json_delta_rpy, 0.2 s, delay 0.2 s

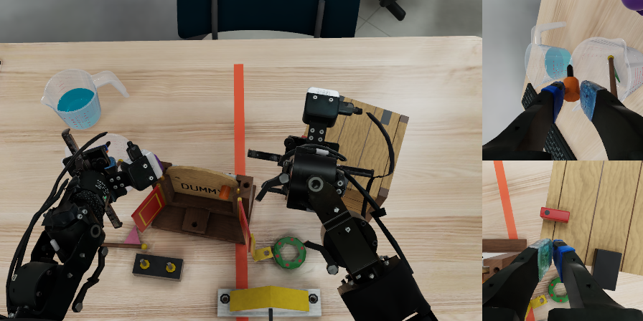R 332 -100 184, 57 -10 -82, -18 -98 0, 0. L 348 213 148, 80 5 -59, -55 -32 -77, 14. Camera 1 2 865, 43 0 -90, 0 -100 0

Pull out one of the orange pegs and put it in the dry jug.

{"left": {"position": {"x": 1.6, "y": 0.5, "z": -0.1}, "grip": 0.10}}
